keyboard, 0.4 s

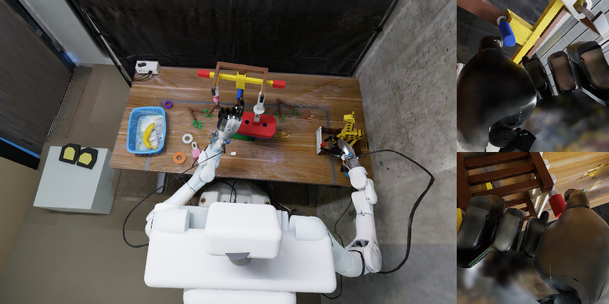R 511 1157 492, -58 71 40, -56 0 -83, 39, tips -30 -136 240, -28 -185 241, -7 -144 142, 13 -145 137, 32 -150 128. L 37 869 567, 17 0 99, 17 -99 -2, 42, tips -35 144 233, -37 196 234, -12 152 144, 5 158 133, 24 163 123. Camera 1254, 0 93 36, 100 0 0

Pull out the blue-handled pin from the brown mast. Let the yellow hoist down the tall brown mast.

R> a2 r18 w1 j1 z11 thumb -1 3 1 index -1 -3 1 L> x1
